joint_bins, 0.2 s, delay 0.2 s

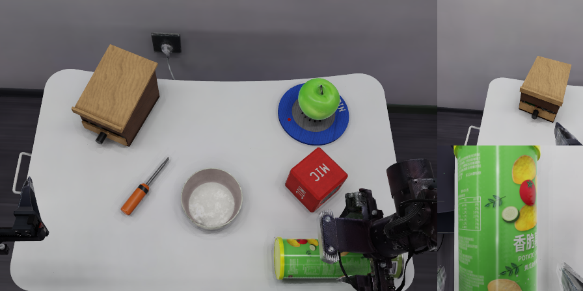R joints 4 86 31 -31 -25 -87, 196 -223 66, 0 42 -91, 100 0 0, 87. L joints -3 6 3 -5 -2 -3, 249 300 227, 98 -1 -19, 0 -100 5, 87. Camera 7 0 865, 43 -2 -90, 0 -100 2

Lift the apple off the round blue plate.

129 133 147 125 131 155 254 128 128 128 128 128 128 253
